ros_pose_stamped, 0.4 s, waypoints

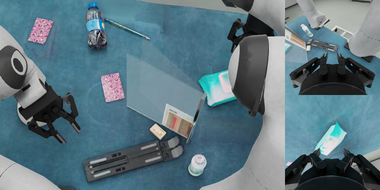R 435 -284 119, -46 4 -89, -45 -87 19, 85. L 183 183 127, -44 -52 -73, -65 75 -14, 36. Camera -113 -34 1219, 35 3 -93, 8 -100 0
right_pose: {position: {x: 0.4350, y: -0.2841, z: 0.1185}, orientation: {x: 0.939, y: -0.251, z: -0.233, w: 0.039}}
right_gripper: {position: 0.0849}
left_pose: {position: {x: 0.1832, y: 0.1833, z: 0.1270}, orientation: {x: 0.304, y: -0.880, z: 0.187, w: 0.315}}
left_gripper: {position: 0.0361}

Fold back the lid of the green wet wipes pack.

right_pose: {position: {x: 0.4568, y: -0.2870, z: 0.0887}, orientation: {x: 0.947, y: -0.157, z: -0.277, w: 0.041}}
left_pose: {position: {x: 0.1626, y: 0.1754, z: 0.0909}, orientation: {x: 0.228, y: -0.882, z: 0.205, w: 0.358}}
left_gripper: {position: 0.0365}
